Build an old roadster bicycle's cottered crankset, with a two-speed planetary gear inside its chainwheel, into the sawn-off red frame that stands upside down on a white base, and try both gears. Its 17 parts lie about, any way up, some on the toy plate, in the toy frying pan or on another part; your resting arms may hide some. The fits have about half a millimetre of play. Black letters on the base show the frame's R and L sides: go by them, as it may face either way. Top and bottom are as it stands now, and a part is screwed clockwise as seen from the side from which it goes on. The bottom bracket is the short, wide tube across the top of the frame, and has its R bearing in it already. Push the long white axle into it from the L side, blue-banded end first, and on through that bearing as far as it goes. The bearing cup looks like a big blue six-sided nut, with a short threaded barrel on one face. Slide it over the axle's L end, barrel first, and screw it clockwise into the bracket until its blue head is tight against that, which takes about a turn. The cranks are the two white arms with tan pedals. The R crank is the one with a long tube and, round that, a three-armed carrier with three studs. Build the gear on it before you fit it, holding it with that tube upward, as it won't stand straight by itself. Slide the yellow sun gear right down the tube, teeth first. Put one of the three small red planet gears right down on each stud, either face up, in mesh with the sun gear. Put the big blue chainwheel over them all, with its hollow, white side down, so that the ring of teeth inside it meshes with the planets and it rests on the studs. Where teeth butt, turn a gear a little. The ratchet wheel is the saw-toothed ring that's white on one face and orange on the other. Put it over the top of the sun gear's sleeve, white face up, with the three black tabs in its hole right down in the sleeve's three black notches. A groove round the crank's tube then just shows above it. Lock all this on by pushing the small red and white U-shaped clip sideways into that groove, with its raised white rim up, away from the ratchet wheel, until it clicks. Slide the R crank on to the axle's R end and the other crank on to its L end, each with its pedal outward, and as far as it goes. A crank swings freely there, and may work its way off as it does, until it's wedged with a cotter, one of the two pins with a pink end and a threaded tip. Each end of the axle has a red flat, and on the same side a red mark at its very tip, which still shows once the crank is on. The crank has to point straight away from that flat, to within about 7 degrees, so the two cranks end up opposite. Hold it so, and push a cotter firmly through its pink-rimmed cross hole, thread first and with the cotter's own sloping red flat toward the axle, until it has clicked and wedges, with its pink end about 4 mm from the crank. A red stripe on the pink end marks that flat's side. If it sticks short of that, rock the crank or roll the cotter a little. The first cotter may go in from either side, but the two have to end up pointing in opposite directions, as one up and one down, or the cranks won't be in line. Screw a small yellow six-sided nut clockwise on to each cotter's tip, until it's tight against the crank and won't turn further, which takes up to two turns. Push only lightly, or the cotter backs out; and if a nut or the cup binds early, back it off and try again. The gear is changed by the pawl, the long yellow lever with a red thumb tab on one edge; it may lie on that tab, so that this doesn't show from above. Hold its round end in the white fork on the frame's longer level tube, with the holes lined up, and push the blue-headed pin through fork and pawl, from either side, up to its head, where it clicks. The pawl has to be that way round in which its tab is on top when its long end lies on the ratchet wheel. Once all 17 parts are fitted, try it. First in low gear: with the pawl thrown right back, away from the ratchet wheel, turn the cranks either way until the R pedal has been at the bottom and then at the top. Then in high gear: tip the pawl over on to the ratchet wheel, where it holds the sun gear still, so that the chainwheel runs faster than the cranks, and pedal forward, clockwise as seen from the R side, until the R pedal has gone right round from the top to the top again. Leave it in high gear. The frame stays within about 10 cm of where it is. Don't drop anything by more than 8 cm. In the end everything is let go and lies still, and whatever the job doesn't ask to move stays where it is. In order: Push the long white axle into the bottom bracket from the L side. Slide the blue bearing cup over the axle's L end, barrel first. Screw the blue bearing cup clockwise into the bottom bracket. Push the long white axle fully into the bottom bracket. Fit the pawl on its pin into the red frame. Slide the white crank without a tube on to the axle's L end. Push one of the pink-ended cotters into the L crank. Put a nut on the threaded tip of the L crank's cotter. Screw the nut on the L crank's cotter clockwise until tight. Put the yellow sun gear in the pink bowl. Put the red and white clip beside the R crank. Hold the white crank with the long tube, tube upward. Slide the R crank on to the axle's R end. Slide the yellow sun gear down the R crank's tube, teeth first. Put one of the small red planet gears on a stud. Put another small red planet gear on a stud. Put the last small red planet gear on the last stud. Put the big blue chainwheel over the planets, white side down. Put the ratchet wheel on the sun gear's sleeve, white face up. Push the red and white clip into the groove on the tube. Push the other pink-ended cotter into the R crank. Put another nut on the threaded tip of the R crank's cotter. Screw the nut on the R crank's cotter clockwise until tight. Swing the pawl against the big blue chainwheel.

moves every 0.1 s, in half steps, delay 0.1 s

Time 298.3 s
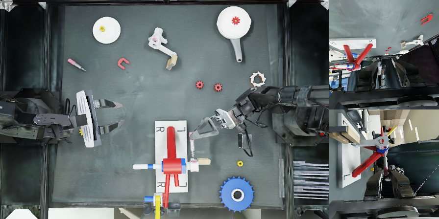C587 R517669238416502445497400501012 L468672256570570516479499598036

L498502474432468480500
L501502475433468482500
L501502475431468483500
L500502473430468486500
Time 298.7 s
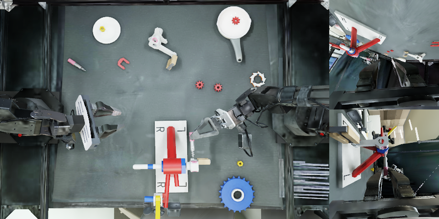C587 R517669238417502445497400501012 L468672251576565502464540584036

L500500473430470486500
L500498473430468486500
L501498475428468487500
L500500473428468489500
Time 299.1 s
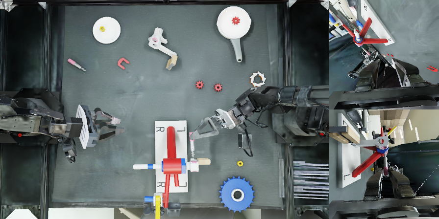C587 R517669238417502445497400501012 L468672247582557491456572553036

L500498473428468489500
L502500472426468490500
L500502469425470493500
L500502469424472496500
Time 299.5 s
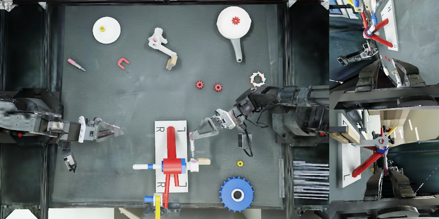C587 R517669238417502445497400501012 L467672243587546484455589509036

L498500470426472495500
L498502470427474497500
L498502470427474497500
L498500470428474498500
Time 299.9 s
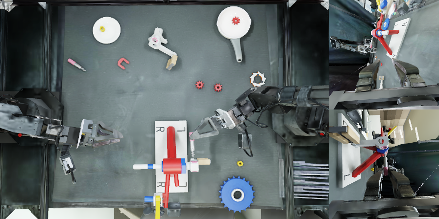C587 R517669238417502445497400501012 L467672237591535480460583462036

L498502470428474498500
L499502467428474498500
L497502468428474498500
L497502468428476496500
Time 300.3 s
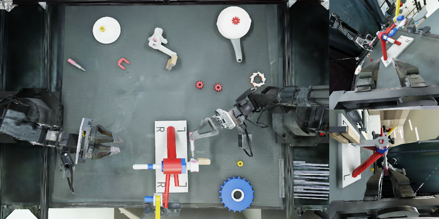C587 R517669238417502445497400501012 L467672232595526481469557424036

L496502466428474496500
L496502466431474492500
L498498461432474489500
L502494459434472484500
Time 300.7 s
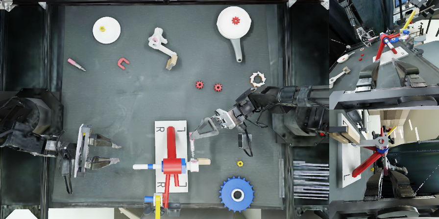C587 R517669238417502445497400501012 L466674226598516487484518403036

L503490458436470479500
L518490464451474478500
L531492473464480482500
L528492488480488488500
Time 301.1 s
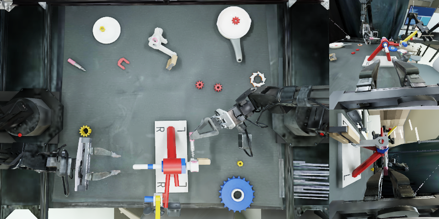C587 R517669238417502445497400501012 L467673219600504498499483401036

L513492496492494493500
L507492501497496495500
L504492500
L504494500
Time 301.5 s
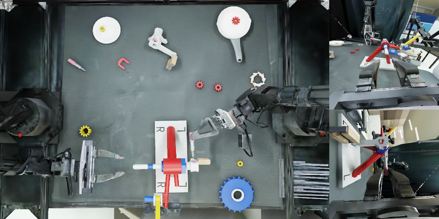C587 R517669238417502445497400501012 L469673218600501501502478402036

L504492500
L503494501
hold
hold
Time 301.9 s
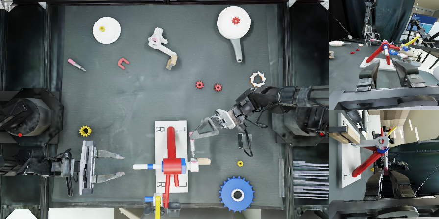C587 R517669238417502445497400501012 L470673218600499502502478403036

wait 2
L517500498
L530500496498502501500
L532502497
L530502496
L524502495
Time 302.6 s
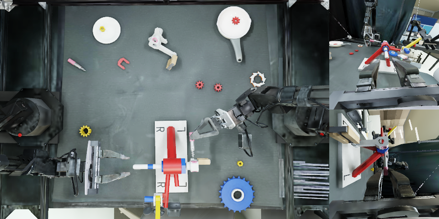C587 R517669238417502445497400501012 L474672218600499502502476403036

L521502494
L514504497
L513504496
L514504497
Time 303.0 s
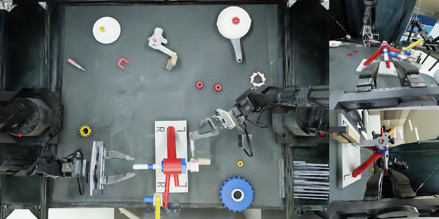C587 R517669238417502445497400501012 L477672217600499502502476403036

L517502498
L515502499
L508502498
L503504496
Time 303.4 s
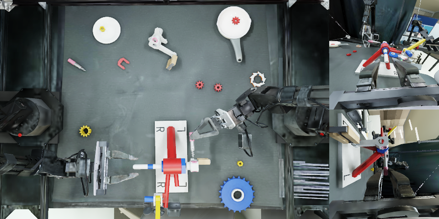C587 R517669238417502445497400501012 L480672217600499502502476403036

hold
L500500496
hold
hold
hold
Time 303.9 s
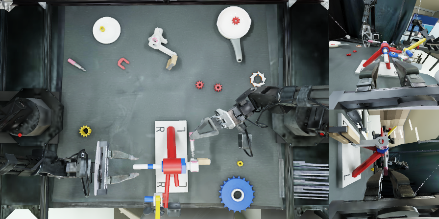C587 R517669238417502445497400501012 L480672217600500502502476403036

hold
hold
L500500500500500500464
L502498499500500500464
L502498499500500500479
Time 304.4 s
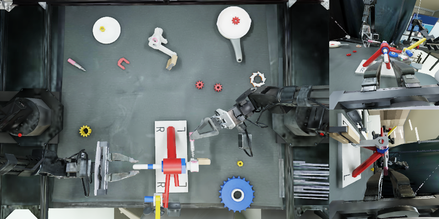C587 R517669238417502445497400501012 L480672217600500502502477403018

L499500498498500501487
L499498498498502501487
L500500500500500500487
hold
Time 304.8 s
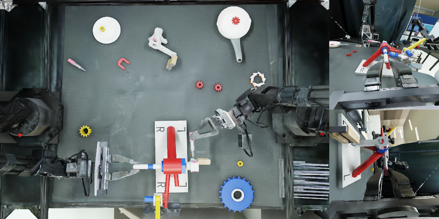C587 R517669238417502445497400501012 L480672217600500502502477403014

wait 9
R504500496
R506498490
R505498493
R503500496
hold
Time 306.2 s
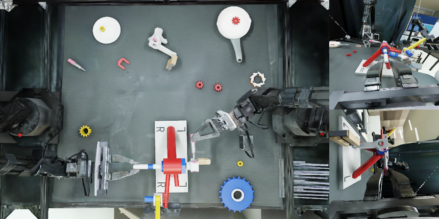C587 R518669237417502445496400502012 L480672217600500502502477403014

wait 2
R504500498
R508502494
R506500490
R503500487
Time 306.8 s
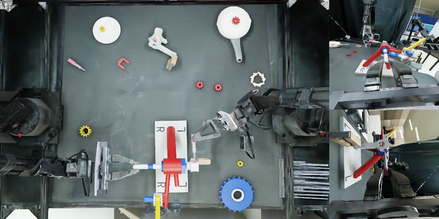C587 R519670236416502445496400501012 L480672217600500502502477403014

R501498488
R501500488
R501500488
R501500488
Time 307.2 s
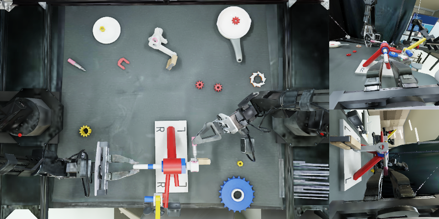C587 R519669234417502445497400501012 L480672217600500502502477403014

R499500489
R497500490
R499500494
R498500496
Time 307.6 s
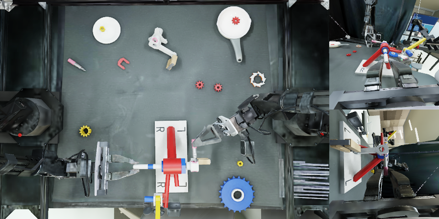C587 R519669233417502445497400502012 L480672217600500502502477403014

hold
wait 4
R496502497
R493502499
R489500501
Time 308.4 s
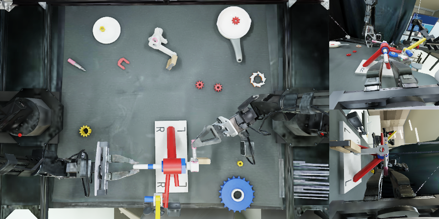C587 R519669232417502445497400501012 L480672217600500502502477403014

R486498503
R489498501
R496498500
R497496499
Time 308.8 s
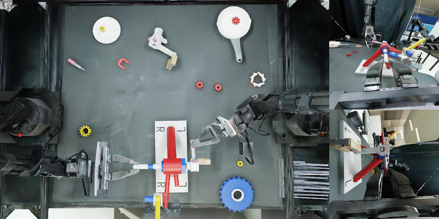C587 R518670232417503445496400501012 L480672217600500502502477403014

R496496500
R496496500
R495496503
R496496502
R496496502
R496496502
R496498502
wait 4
R501500497500504500490
R500500496
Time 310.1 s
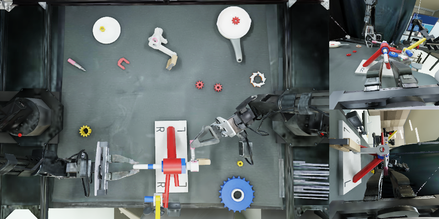C587 R517670232416502445496400501012 L480672217600500502502477403014

R504500489
R504500489501502502490
R500500500500500500490
R500500500
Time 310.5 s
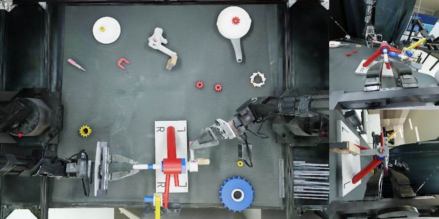C587 R517669231416502446497400502012 L480672217600500502502477403014

hold
hold
hold
R499500512
R500500522
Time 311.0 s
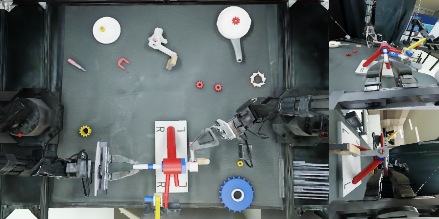C587 R517670231416502446496400502012 L480672217600500502502477403014

R500500527
R499498525
R500498518
R502498517502500504490
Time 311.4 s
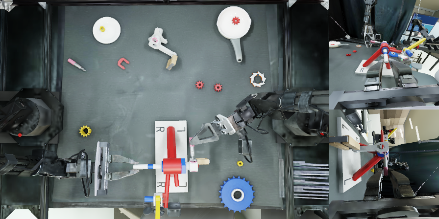C587 R517670234416502446496400502012 L480672217600500502502477403014

R502498517
R503500519502502504490
R502500513
R502500508
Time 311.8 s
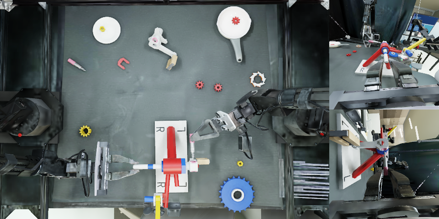C587 R517669237415502447497400502012 L480672217600500502502477403014

hold
hold
hold
hold
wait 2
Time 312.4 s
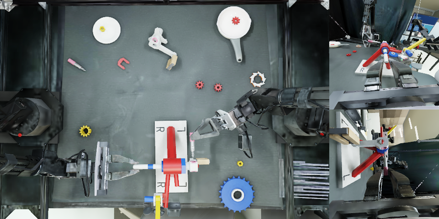C587 R517669238415501447498400501012 L480672217600500502502477403014

hold
hold
R501502493
R500502487501496497490
R498500483
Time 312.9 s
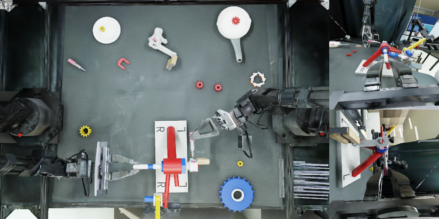C587 R517670238415501447498400501012 L480672217600500502502477403014

R501500479
R500496478
R499494480
R501494479
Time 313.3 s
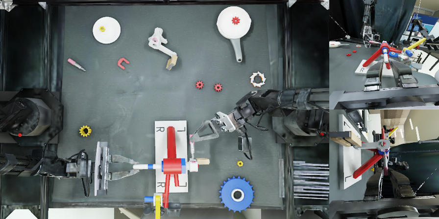C587 R517670236416503446496400501012 L480672217600500502502477403014

R499494480
R502494481
R502496481
R502498486
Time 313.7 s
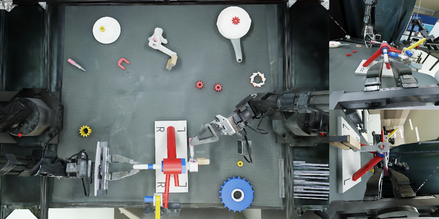C587 R517670234416502446497400501012 L480672217600500502502477403014

R504496489
R500500500500500500490
R500500500
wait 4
R501498497
R504496496498498501490
R505496493
R505496488
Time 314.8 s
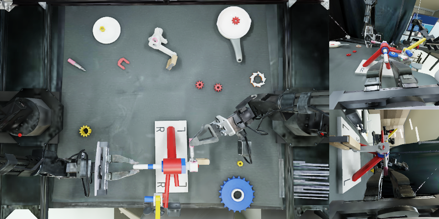C587 R517670233416502446497400501012 L480672217600500502502477403014

R504496487
R503498483
R504498480
R504500478
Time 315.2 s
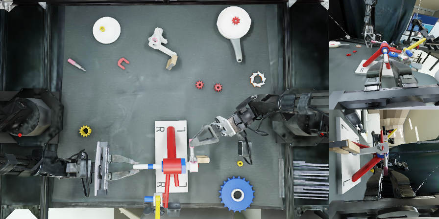C587 R517669233415501447497400501012 L480672217600500502502477403014

R505500479
R506502481
R505504484
R505504488
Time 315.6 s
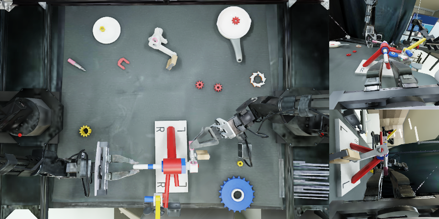C587 R517669231416501446498400502012 L480672217600500502502477403014

R504504494
R503500496
hold
hold
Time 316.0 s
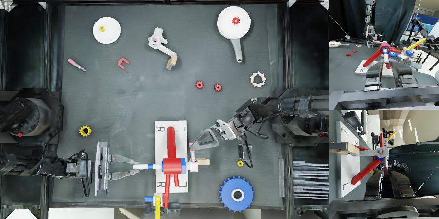C587 R517669230416501446498400501012 L480672217600500502502477403014

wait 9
R501502497
R499500494
R499500489
R499500489
R499500489
R500500487
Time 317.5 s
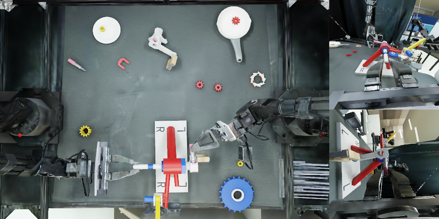C587 R517669229416501446497400502012 L480672217600500502502477403014

R499500485
R502500481
R502502477
R500500500500500500490
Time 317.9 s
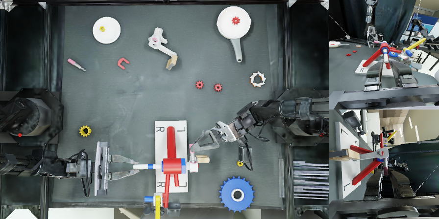C587 R517669229415501448497400502012 L480672217600500502502477403014

R500500500
hold
hold
hold
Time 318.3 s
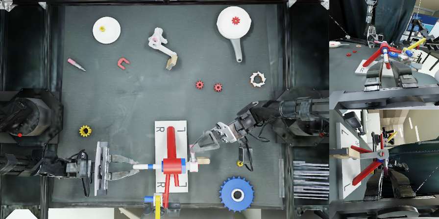C587 R517669229415502447497400502012 L480672217600500502502477403014

hold
hold
hold
hold
